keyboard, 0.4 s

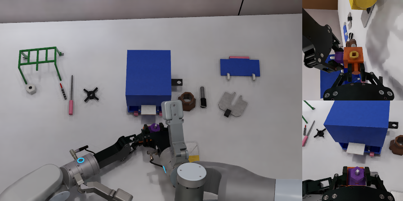R 8 956 398, -28 58 76, 96 19 21, 34. L -30 987 376, 82 22 53, -15 97 -18, 16. Camera 1039, 0 89 45, 100 0 0

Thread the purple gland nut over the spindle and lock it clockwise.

R> d4 r12 s10 q1 l1 L> d1 r1 s1 x16
